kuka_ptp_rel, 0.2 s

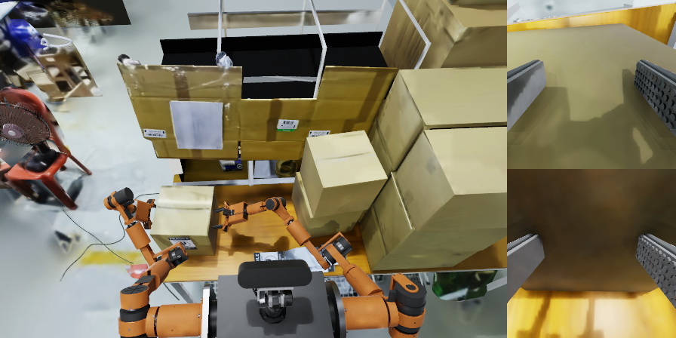R joints 145 -105 -124 -40 65 61 -66, 497 224 166, 9 81 -58, 100 -7 6, 73. L joints -123 -89 65 -98 -11 120 -67, 521 489 176, 26 -29 -92, 95 -6 29, 72. Camera -146 42 1503, 57 -1 -82, -4 -100 -1

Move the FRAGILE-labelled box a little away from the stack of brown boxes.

R: PTP_REL {A1 -0.36, A2 1.89, A3 -1.49, A4 -3.00, A5 1.24, A6 0.72, A7 1.53}
L: PTP_REL {A1 -0.05, A2 1.37, A3 -0.12, A4 1.21, A5 -1.26, A6 -0.41, A7 0.12}
